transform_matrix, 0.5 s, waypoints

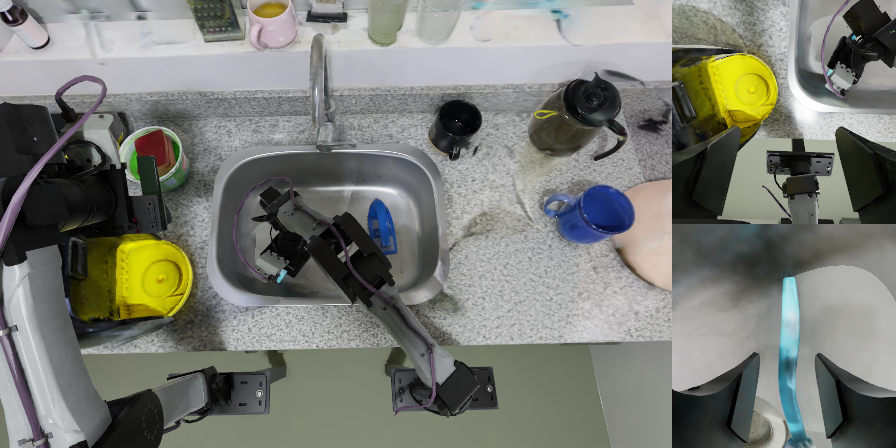R 310 104 20, -43 25 -87, 51 86 -1, 51. L 276 283 474, 48 2 -88, 3 -100 0, 87. Camera 78 -20 1001, 32 0 -95, -2 -100 -1
right matrix: -0.746 0.512 -0.426 0.310 0.448 0.859 0.248 0.104 0.493 -0.006 -0.870 0.020; gripper: 0.051
left matrix: 0.879 0.033 0.476 0.276 0.028 -0.999 0.018 0.283 0.476 -0.003 -0.879 0.474; gripper: 0.087

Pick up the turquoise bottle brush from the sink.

right matrix: -0.744 0.516 -0.424 0.310 0.448 0.857 0.256 0.105 0.495 0.001 -0.869 0.018; gripper: 0.010
